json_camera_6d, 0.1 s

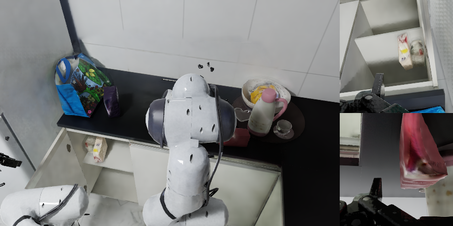R 254 77 1274, 81 41 41, 0 -71 70, 88. L -604 180 1078, 19 31 93, -92 -28 29, 88. Camera 1058, 0 -70 -71
{"right": {"position": [0.254, 0.077, 1.274], "rotation": [-0.584, 0.566, 0.582, 0.005, -0.714, 0.700], "gripper": 0.088}, "left": {"position": [-0.604, 0.180, 1.078], "rotation": [-0.347, 0.908, -0.233, -0.917, -0.277, 0.285], "gripper": 0.088}}

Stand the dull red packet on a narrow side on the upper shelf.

{"right": {"position": [0.274, 0.087, 1.289], "rotation": [-0.585, 0.573, 0.574, -0.003, -0.709, 0.705], "gripper": 0.088}, "left": {"position": [-0.604, 0.180, 1.078], "rotation": [-0.347, 0.908, -0.234, -0.918, -0.277, 0.285], "gripper": 0.088}}
